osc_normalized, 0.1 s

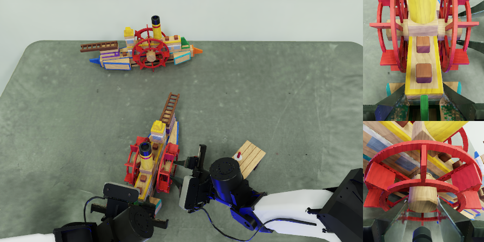R 287 14 73, 51 76 -41, 77 -19 61, 31. L 207 92 82, 72 -17 -67, -23 -97 -1, 31. Camera -7 -8 715, 57 0 -82, 1 -100 0

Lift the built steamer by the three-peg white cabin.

[-0.001, 0.012, 0.009, 0.005, -0.001, 0.001, 1.00, -0.003, -0.008, -0.002, -0.004, 0.000, -0.009, 1.00]
